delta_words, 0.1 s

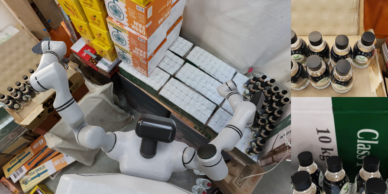R 647 1010 266, 71 57 -42, -51 0 -86, 46. L -480 894 566, -30 91 29, 65 -3 76, 44. Camera 1073, 0 92 39, 100 0 0

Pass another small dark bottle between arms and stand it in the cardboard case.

R left 14 up 22 away 14 ccw 3 close 45 L right 8 up 26 near 4 cw 1 open 1
